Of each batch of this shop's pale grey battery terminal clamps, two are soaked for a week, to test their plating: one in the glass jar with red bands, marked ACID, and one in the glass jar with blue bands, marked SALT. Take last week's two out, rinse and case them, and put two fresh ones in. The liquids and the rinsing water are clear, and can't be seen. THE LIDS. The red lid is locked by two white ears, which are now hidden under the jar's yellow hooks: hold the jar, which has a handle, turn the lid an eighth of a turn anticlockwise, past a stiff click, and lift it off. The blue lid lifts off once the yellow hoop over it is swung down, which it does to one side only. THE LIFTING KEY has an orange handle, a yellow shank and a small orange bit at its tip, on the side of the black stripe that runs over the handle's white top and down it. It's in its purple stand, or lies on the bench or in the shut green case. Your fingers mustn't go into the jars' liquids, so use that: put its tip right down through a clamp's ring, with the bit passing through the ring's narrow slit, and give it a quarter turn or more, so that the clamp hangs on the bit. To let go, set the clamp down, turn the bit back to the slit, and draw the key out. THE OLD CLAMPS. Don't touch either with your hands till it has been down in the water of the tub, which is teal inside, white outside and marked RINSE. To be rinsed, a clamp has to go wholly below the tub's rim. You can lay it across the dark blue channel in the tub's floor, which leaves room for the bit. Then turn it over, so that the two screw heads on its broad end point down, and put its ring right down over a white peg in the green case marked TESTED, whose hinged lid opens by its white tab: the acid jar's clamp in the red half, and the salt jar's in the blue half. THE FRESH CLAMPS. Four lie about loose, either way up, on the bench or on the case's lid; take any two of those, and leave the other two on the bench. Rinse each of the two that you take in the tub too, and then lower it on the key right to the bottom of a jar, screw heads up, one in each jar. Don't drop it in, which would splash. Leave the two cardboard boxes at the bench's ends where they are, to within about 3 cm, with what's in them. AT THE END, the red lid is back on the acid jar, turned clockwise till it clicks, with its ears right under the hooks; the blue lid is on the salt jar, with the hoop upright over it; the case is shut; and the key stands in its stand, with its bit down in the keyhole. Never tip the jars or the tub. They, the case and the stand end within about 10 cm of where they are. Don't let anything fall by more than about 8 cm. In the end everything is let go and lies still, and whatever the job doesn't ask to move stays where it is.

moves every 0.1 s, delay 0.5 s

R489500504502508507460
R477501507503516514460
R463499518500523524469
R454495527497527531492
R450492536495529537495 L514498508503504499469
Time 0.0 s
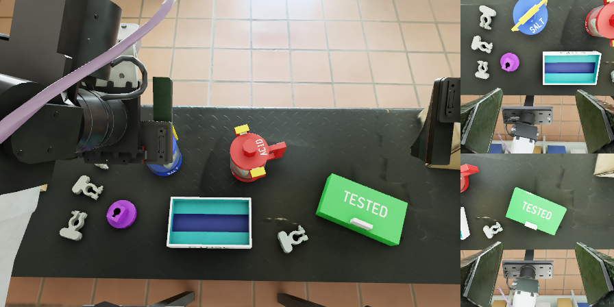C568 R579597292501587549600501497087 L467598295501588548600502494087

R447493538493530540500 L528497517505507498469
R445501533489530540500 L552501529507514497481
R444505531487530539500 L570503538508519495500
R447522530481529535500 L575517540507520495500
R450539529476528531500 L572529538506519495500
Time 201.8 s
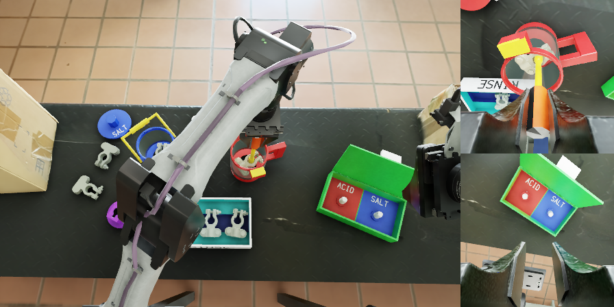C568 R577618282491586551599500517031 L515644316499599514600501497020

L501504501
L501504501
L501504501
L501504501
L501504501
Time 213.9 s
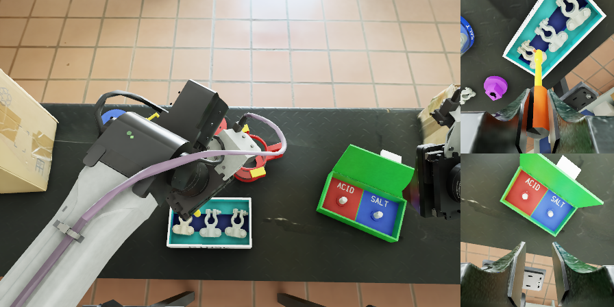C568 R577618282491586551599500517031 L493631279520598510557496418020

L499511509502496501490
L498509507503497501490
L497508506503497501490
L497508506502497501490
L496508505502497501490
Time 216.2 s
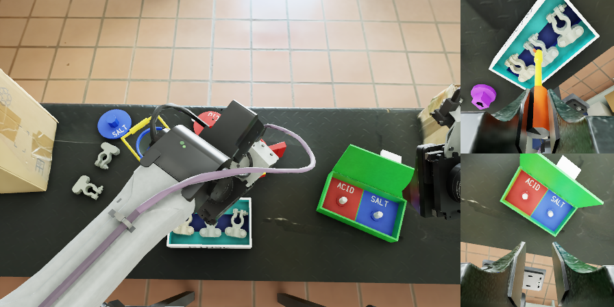C568 R577618282491586551599500517031 L494641280515599509563498422020

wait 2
L500504501498501501490
L500507501497501502490
L501508500497501502490
L501505500
L501505500498501501490
L500506499497501502490
L500509499496501503490
L500506498497501502490
L500502498
L500499498
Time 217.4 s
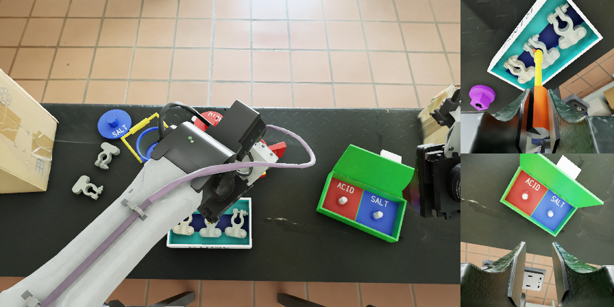C568 R577618282491586551599500517031 L494643280513599506563497423020

L500502499
L501505500500501499490
L501507501
L501506501501500499490
L501506501
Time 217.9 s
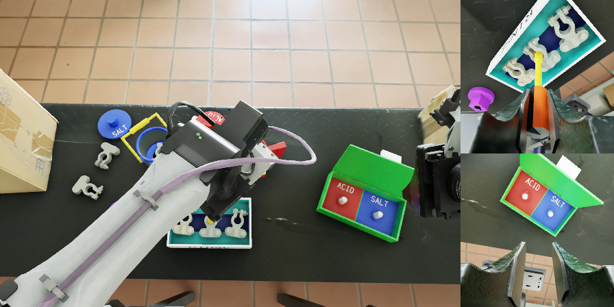C568 R577618282491586551599500517031 L494646280511599504563496423020

L501507501
L501508500
L501504501
L500506500
L500500500
hold
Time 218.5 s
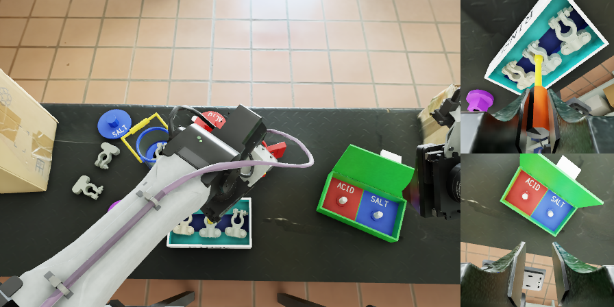C568 R577618282491586551599500517031 L494649280511599504563496423020

L500499500
L500498500
L500497500
L500496500
L500495500
L500494500
L501494500
L501498498498509499490
L501500494496519498490
L501500493495531496490
L501500492494540495490
L501500492495546495490
L501500491495549494490
L501500491495551494490
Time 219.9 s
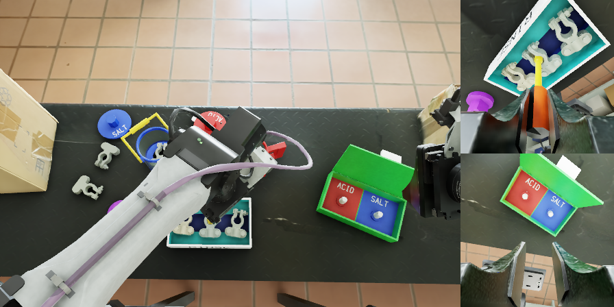C568 R577618282491586551599500517031 L494649280511599503559496420020

L501500491495552493490
L501500491495552493490
L501500490495552493490
L501500490495552494490
L501500491495551494490
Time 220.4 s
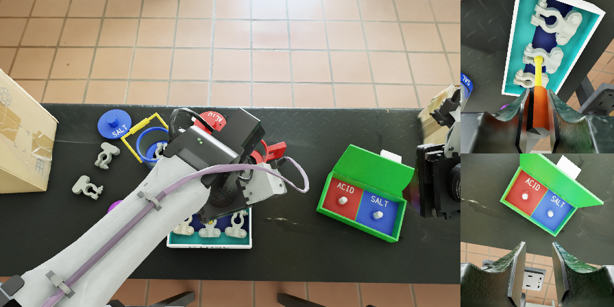C568 R577618282491586551599500517031 L494649279515599494513492401020

L501500491496549494490
L500500492496546495490
L500500493496538496490
L500500493496530498490
L501500494496520498490
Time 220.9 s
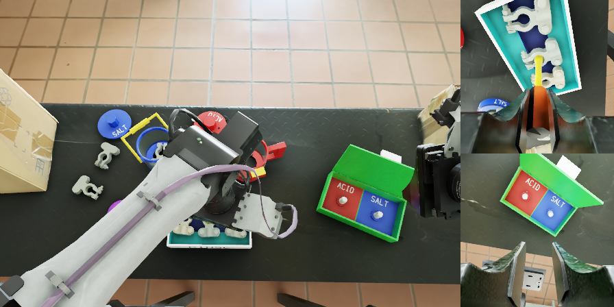C568 R577618282491586551599500517031 L493649278513598483449492414020

L501500494496512499490
L501491494499507498490
L501483494501504496490
L502475495502503496490
L502468496502503496490
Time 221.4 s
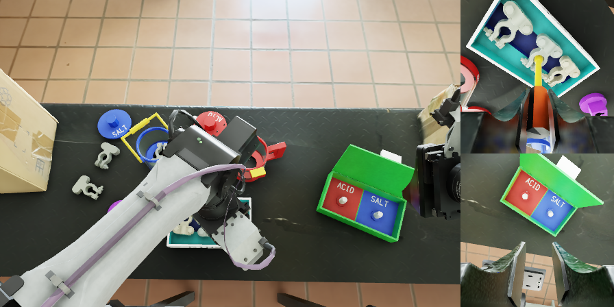C568 R577618282491586551599500517031 L492649277508597479421493438020

L502462497503502496490
L501459496503502497490
L499457490504498497490
L499455486505494496490
L503446498508484491490
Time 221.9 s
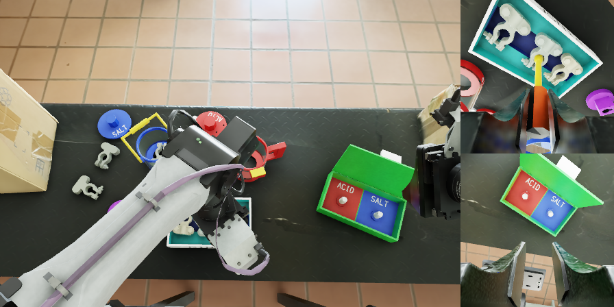C568 R577618282491586551599500517031 L492647278509598480419495442020

L510438511510476487490
L517431525512467483490
L519431529511462480490
L521447534505456482490
L525466539499453485490
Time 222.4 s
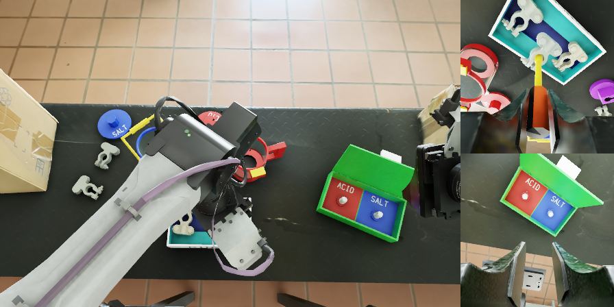C568 R577618282491586551599500517031 L494636280514598488421504439020

L529495543491454491490
L529513546488456495490
L523516539489464497490
L517513530491471498490
L510505517494480499490
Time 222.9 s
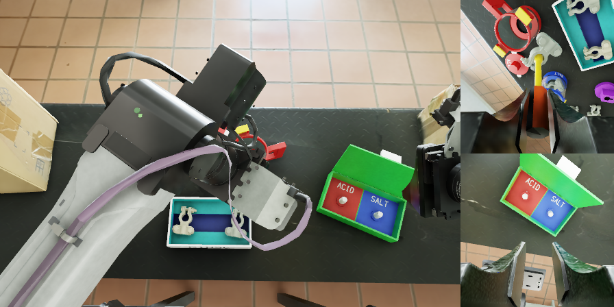C568 R577618282491586551599500517031 L502613293533594513457527414020

L506502509495487500490
L504503503495492501490
L503506502494495502490
L502502501496497501490
L501498498497498500490
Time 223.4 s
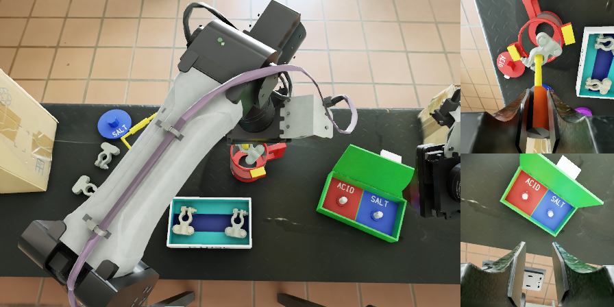C568 R577618282491586551599500517031 L512623310528595512495514401020

L499493496
L499490497
L500491497
L500492497
L500494497
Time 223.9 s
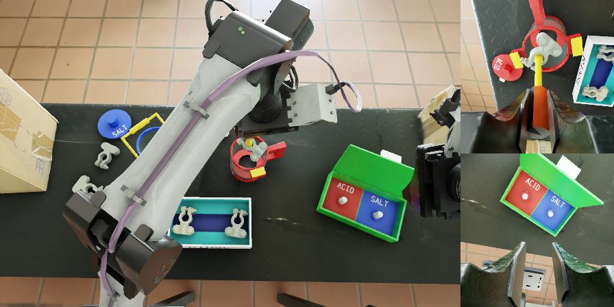C568 R577618282491586551599500517031 L514628312524597508499508400020

L500496498
L501497498
hold
hold
hold
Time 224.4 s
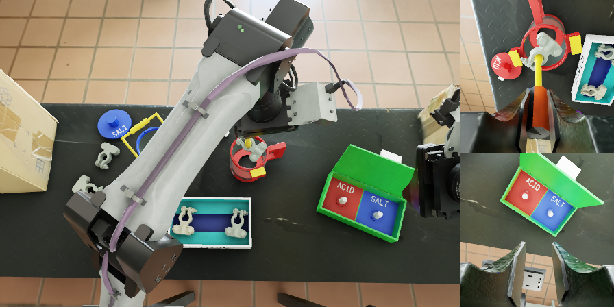C568 R577618282491586551599500517031 L513626312524597508501508400020

hold
L502503500
L502506500
L502506500
L501509499498500501490
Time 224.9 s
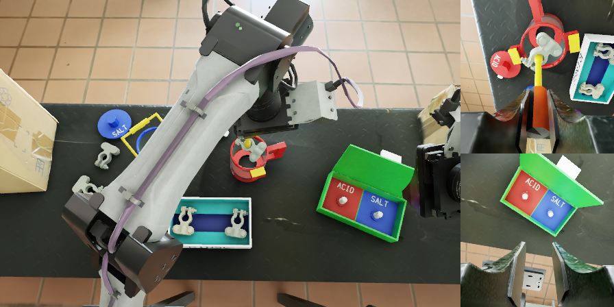C568 R577618282491586551599500517031 L513625312525597508502508400020

L502509500
L502508500
L502508501
L503506502
L504504502
L503504502
